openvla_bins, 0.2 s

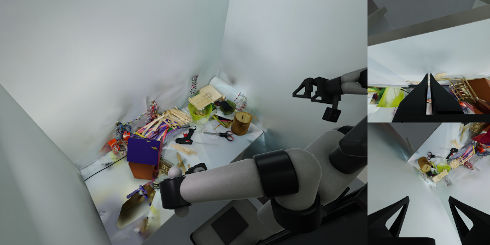R 444 -95 741, -35 16 92, -93 -14 -33, 89. L 40 249 1004, -27 17 95, -87 37 -32, 5. Camera 955, 1 -62 -78

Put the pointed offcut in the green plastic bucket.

128 128 128 128 128 128 253 129 121 123 129 129 128 0
